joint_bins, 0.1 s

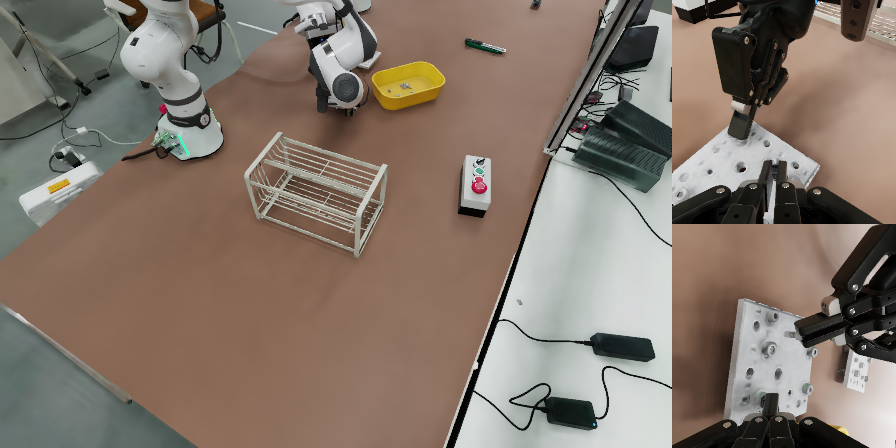R joints 15 23 15 -134 71 133 122, 339 -144 56, -34 69 -64, -28 58 77, 0. L joints -123 55 44 -119 -31 194 -29, 264 -137 70, 59 -48 -65, -64 -77 -1, 8. Camera 861 -1133 869, -30 51 -81, 87 50 -1

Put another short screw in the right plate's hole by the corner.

128 128 128 128 128 128 128 1 128 128 128 128 128 128 128 0
